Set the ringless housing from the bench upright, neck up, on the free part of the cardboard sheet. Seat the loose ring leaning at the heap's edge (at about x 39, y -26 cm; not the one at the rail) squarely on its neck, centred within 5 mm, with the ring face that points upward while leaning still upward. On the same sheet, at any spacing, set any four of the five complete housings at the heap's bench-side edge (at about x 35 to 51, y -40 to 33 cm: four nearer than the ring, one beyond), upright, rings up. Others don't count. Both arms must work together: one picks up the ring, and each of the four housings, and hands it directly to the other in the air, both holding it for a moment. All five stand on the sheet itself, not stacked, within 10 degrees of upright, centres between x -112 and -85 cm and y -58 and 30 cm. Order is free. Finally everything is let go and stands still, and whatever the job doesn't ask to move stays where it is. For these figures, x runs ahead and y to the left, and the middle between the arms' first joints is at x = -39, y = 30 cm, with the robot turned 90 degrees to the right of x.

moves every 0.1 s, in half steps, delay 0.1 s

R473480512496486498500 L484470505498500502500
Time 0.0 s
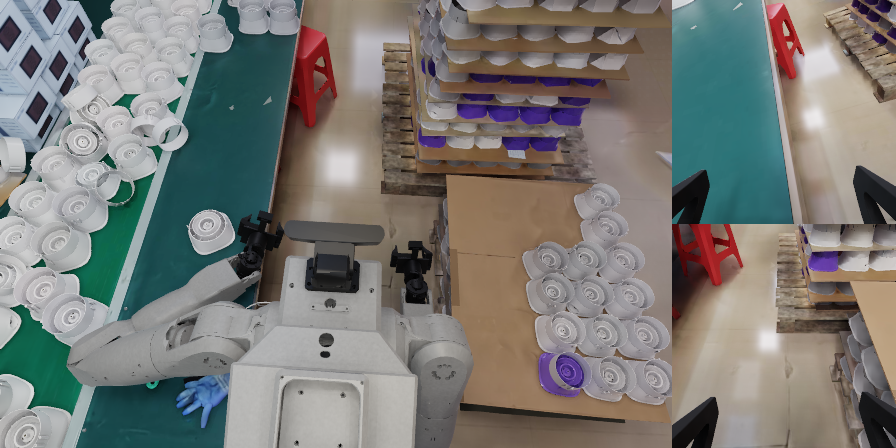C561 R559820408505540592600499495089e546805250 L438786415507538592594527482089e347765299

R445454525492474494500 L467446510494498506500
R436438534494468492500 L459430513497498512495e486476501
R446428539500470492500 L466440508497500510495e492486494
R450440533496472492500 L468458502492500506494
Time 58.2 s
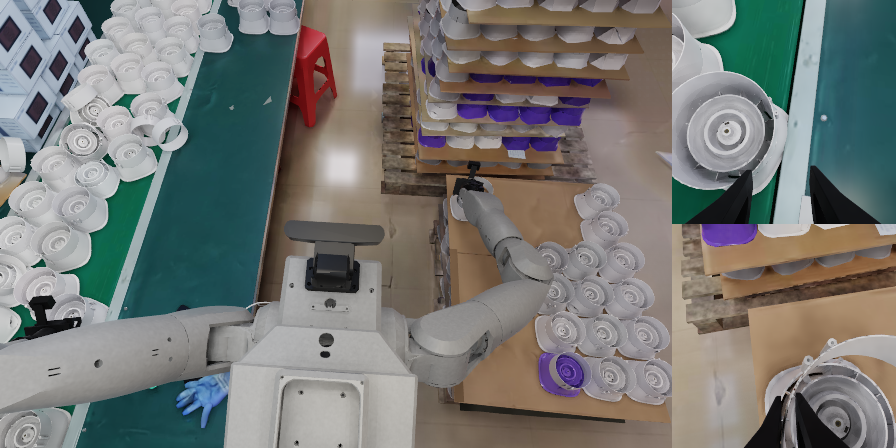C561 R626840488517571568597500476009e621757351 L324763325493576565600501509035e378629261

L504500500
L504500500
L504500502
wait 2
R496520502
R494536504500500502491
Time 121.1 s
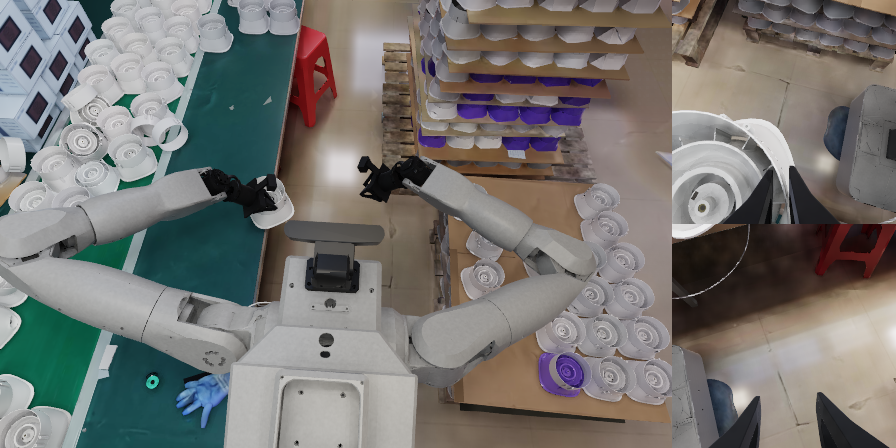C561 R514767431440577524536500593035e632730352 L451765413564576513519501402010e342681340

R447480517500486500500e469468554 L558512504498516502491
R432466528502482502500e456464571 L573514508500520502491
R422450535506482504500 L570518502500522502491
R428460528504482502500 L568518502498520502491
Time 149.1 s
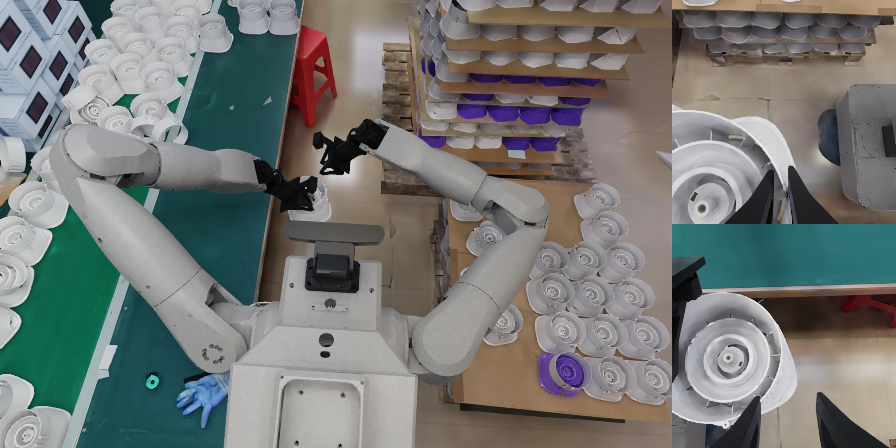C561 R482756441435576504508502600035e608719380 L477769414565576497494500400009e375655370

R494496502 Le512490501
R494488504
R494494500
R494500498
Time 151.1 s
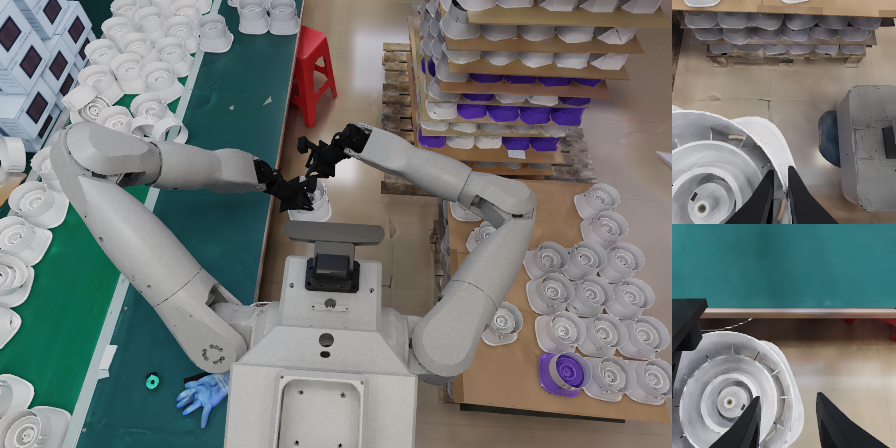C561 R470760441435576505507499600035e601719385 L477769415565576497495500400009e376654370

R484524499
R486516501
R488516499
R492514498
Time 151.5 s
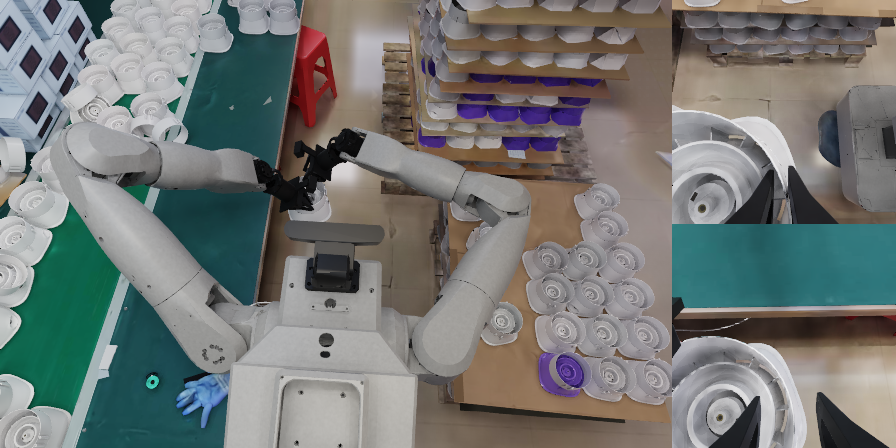C561 R468764441436577505507500600035e599720386 L477769415565576497495500400009e376654370

R496516500
R498516500
R498518500
R498522498
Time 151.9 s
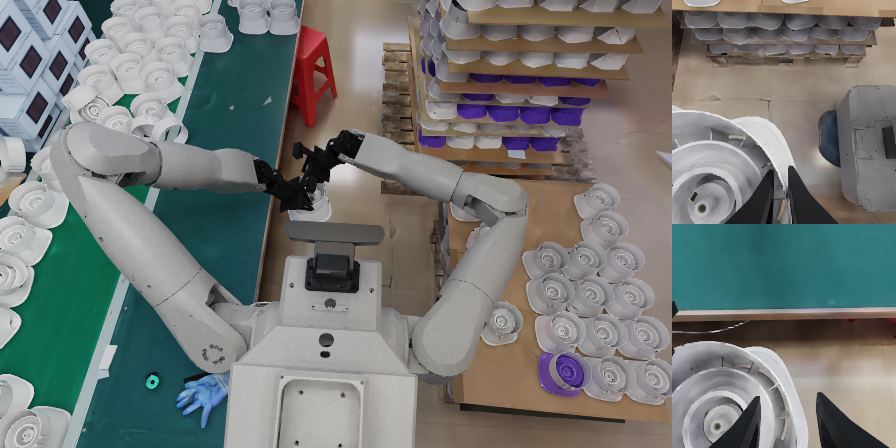C561 R467766441435576505507500600035e598721386 L477769415565576497495500400009e376654370

R498520498
R498512498
R500506500
R500502500500500500465
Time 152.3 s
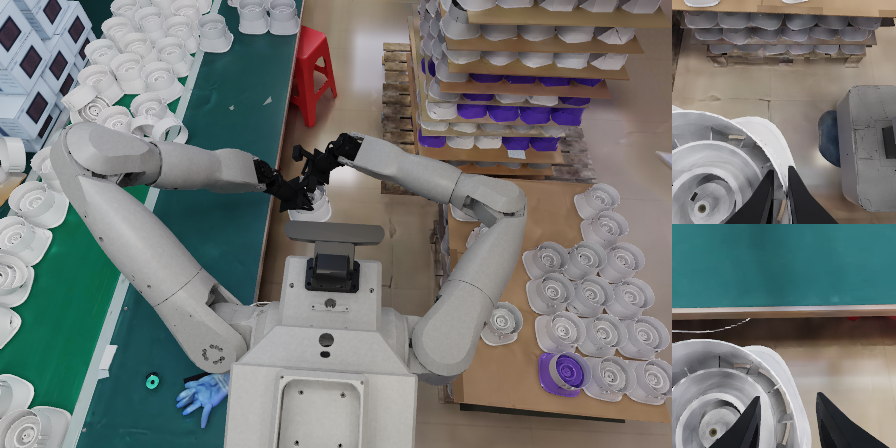C561 R467768441436576505507500600035e598722386 L477769415565576497495500400009e376654370

R500502500500500500465
R500502500500500500479
R500502502500500500493
R500502502500500500493
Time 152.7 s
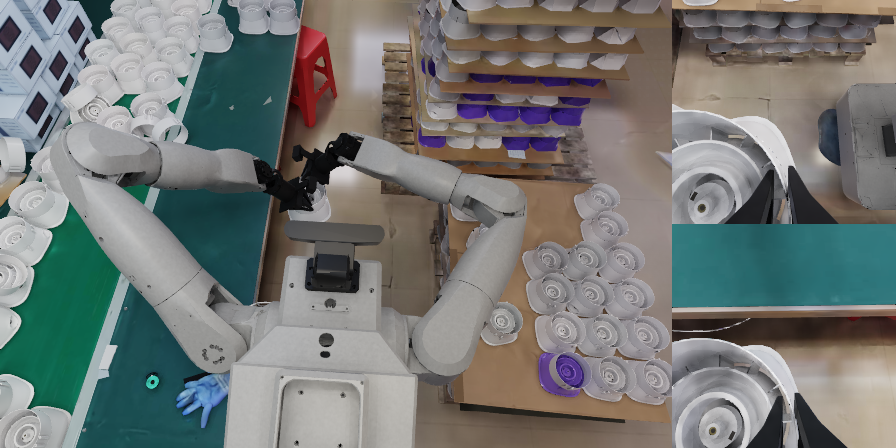C561 R467768441436576504507500600008e597722386 L476769414565576497494500400009e376654370

R500502502500500500493
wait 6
L502498500500500500528
L500498500500500500528
L498500498500502502522
R498496494 L492508496498502504505
R498494496 L492510496
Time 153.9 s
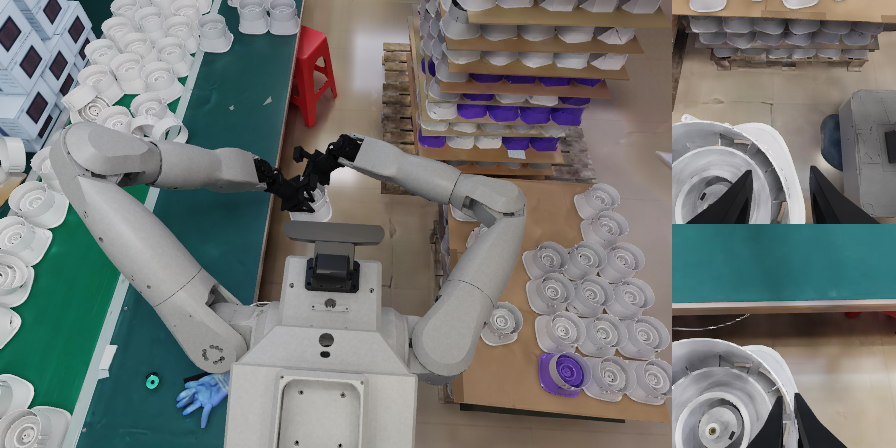C561 R467770442436577505508500600008e597723386 L478768415566575498496501400035e376654370

R498494498 L492510494
R498496498 L492510494
L492510494
L492510494
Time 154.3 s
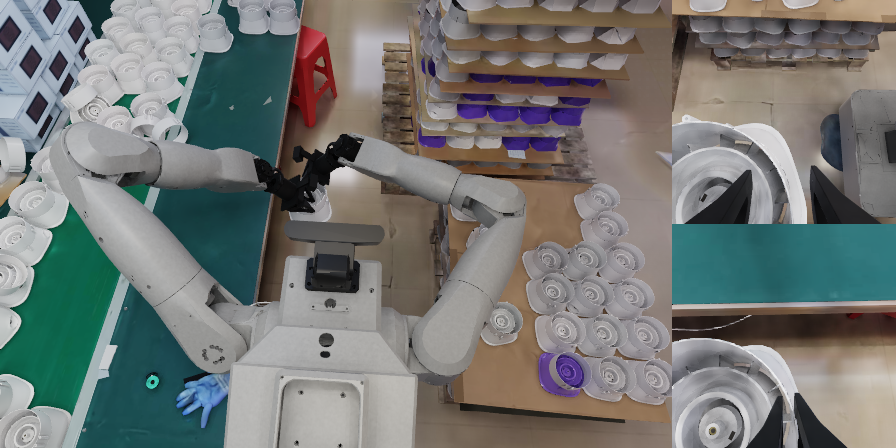C561 R467770442436577505508500600008e598723386 L478768415566575498496501400035e376653368

R508514498500504500493 L484482495
R516530499500508500493 L478450497
R514526499500506500493 L484452505
R544526497498510498493 L468458508
R570518500500514498493 L444472501
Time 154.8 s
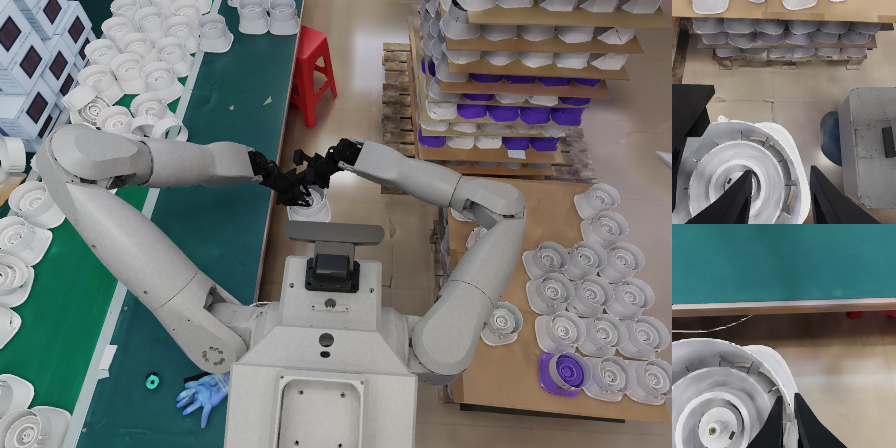C561 R468773440436576507510500599007e601725384 L474760416565576497494501400035e373650363

R584512501498514500493 L430470504
R588512501500516500493 L436462508
R584516495500516498493 L436462508
R577514485498514498493 L436466506
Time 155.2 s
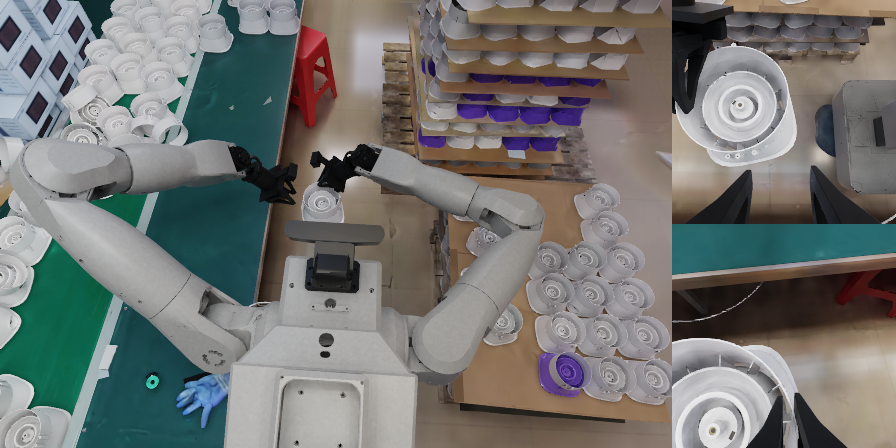C561 R484774440437576514520499598007e611726376 L461755415565576496494499400035e366649353

R575518475498516500493 L432470510
R574518471500516500493 L432474508
R574520465498514500493 L432476508e459518452
R572522462498516498493 L434478508e461520454
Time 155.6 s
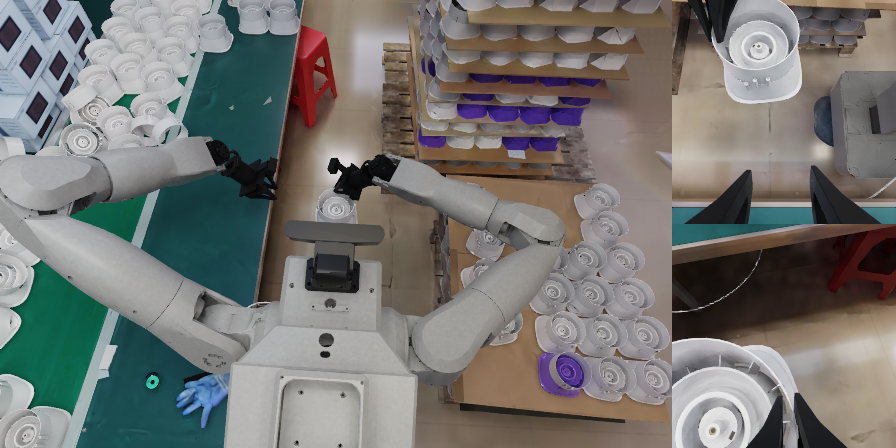C561 R496777434438576519529500596007e622728365 L447750416565576496494500400035e359650344

R568520458500518498493 L434480508
R563518452498516500493 L434484508
R563520450498514500493 L460486506
R565520452500514498493 L480490503
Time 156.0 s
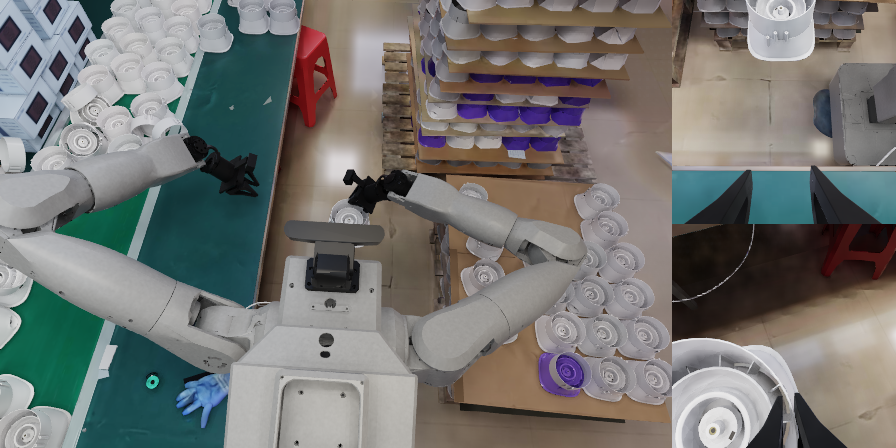C561 R508780425440576525539500592008e632729353 L436747418565576497495500400035e354652338

R561518450500514498493 L488498499
R559518450500514500493 L492502498
R559518448498514500493 L496502498
R559520450498516500493 L498502498
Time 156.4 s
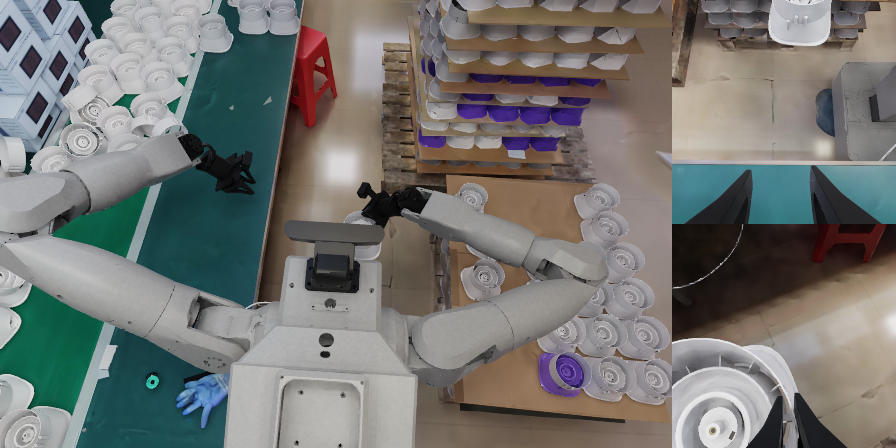C561 R518783416443577530547500588008e639729339 L435746418565576497495501400035e354652336

R559520450500516500493 L498502498
R559520446500514500493 L498502498
R559520446498514500493 L496502498
R561518448498516500493 L498502498
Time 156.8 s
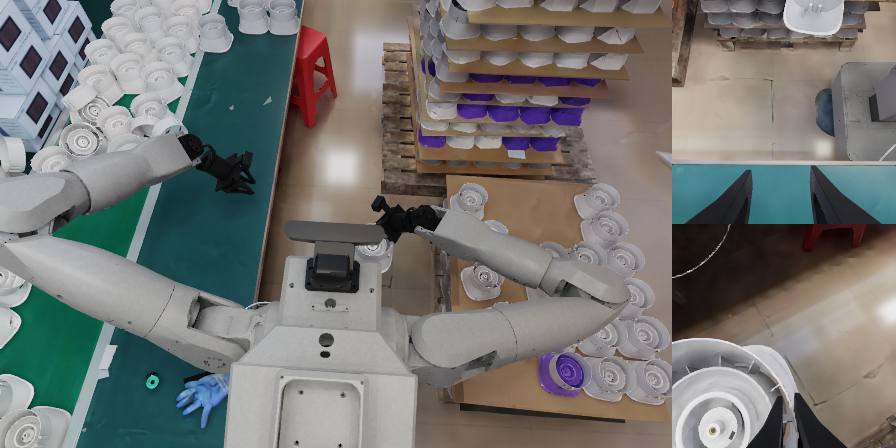C561 R529786406446576535555500584008e646726324 L435746418565576497495501400035e354652336

R561518450500516498493
R559518446500514498493
R559518446500514500493
R561518448500516500493
